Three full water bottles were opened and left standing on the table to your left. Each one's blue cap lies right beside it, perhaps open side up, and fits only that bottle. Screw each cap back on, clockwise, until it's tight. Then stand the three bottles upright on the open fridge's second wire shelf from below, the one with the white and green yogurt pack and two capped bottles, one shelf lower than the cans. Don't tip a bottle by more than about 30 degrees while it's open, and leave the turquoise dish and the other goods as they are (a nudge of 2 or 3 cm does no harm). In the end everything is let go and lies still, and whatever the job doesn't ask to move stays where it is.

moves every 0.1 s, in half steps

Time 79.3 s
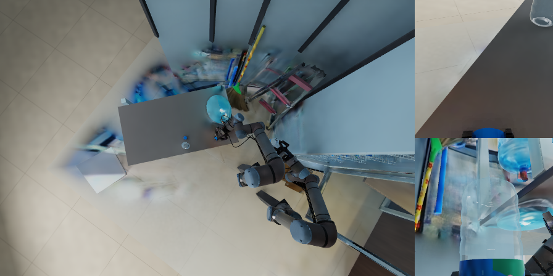C584 R620811276447536577418500443052 L515864285446571455436500577029

L500476500500500500470
L500454500500500500470
L520416500512488503490
L539386498526478505490
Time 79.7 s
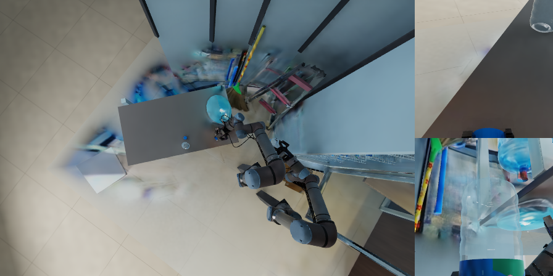C584 R620811276447536577418500443052 L516859285446571455435499576029

L558364496538468506490
L569350495546460508490
L578342493549458508490
L580338492552456508490
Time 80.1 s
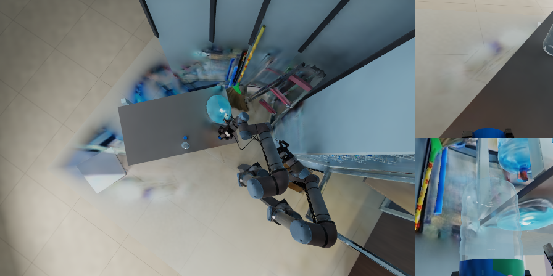C584 R620811276447536577418500443052 L523842284450577460425485564029

L562376493540466507490
L562374493540464507490
L564372494540464507490
L571360494544460509490
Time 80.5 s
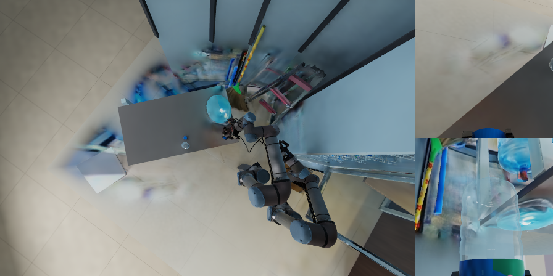C584 R620811276447536577418500443052 L531827283454582466417473548029

L576348494549458508490
L580342492550456509490
L580338492552456508490
L581336491552454508490
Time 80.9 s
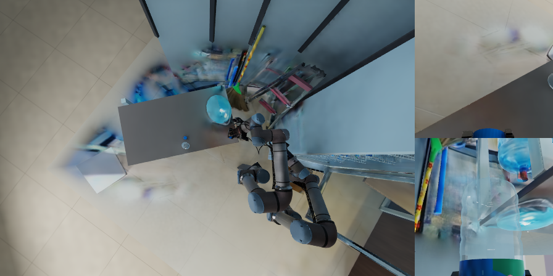C584 R620811276447536577418500443052 L540808283455586476411462526029

L581336491552454508490
L562374493539464505490
L562374493540466507490
L562372493540464507490
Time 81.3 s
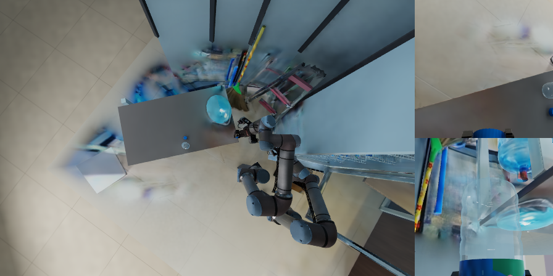C584 R620811276447536577418500443052 L549791282456588485410456503029

L568360493546462508490
L575348493549458508490
L558380493539466505490
L541416494528476504490
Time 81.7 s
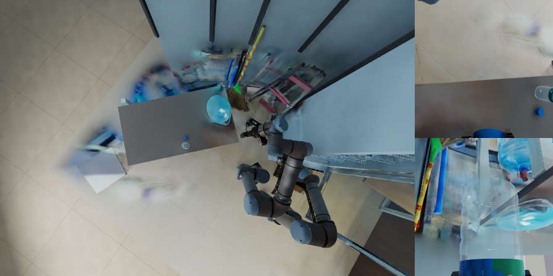C584 R620811276447536577418500443052 L557775281455589494413455481029

L522452496517486502490
L510476497508494501490
L504488499
L501494502
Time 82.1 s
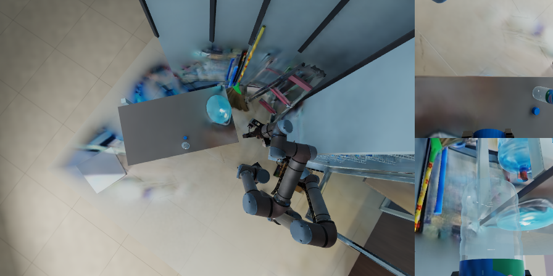C584 R620811276447536577418500443052 L559771280455589496414455475029

L500496500
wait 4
L501502502
L507504502500498500490
L514506505501496502490
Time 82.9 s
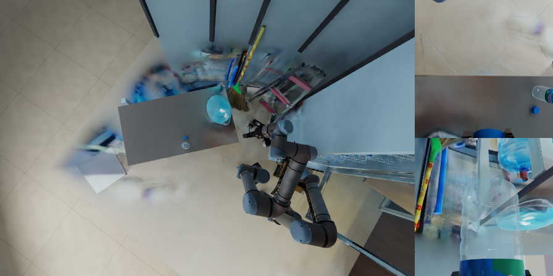C584 R620811276447536577418500443052 L559770281455589497414455475029

L524510509504492502490
L536514510504488502490
L547518512507486502490
L558520513510482503490
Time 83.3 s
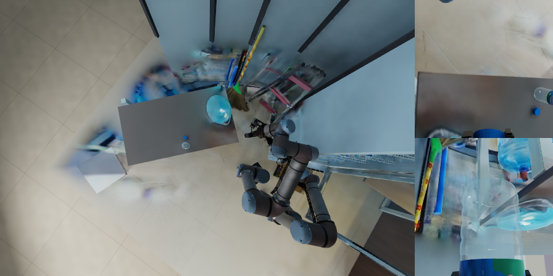C584 R620811276447536577418500443052 L563771282454589497416455470029

L568524513511480504490
L577526514515476506490
L583528512516474508490
L589528510519472508490
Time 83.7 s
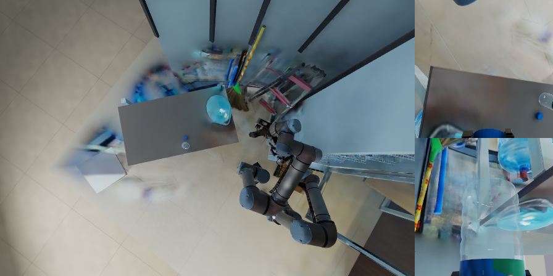C584 R620811276447536577418500443052 L572774284452588498420455460029

L593530507520472510490
L598530503523470510490
L600530499523470510490
L600530496526468511490
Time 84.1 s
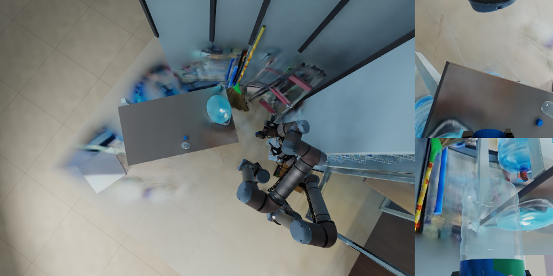C584 R620811276447536577418500443052 L583777284449586500427456447029

L601530493529468511490
L600528489530468512490
L599528485533468513490
L595526480535470513490
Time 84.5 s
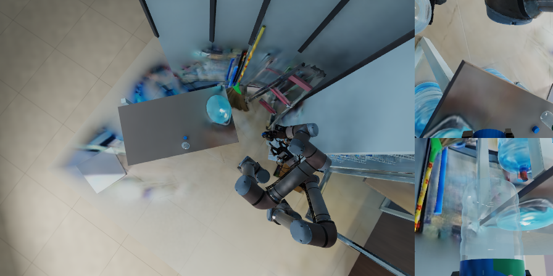C584 R620811276447536577418500443052 L595781283444583503438461433029

L591526478537470512490
L587524476539472511490
L583522474539472511490
L578520473539474508490
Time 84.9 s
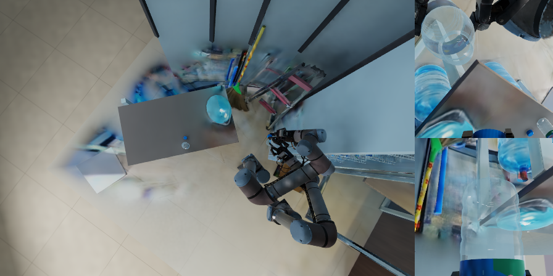C584 R620811276447536577418500443052 L606783281440579509448469420029

L572518472539476508490
L567518472538478506490
L561516471538480506490
L554514471536482505490
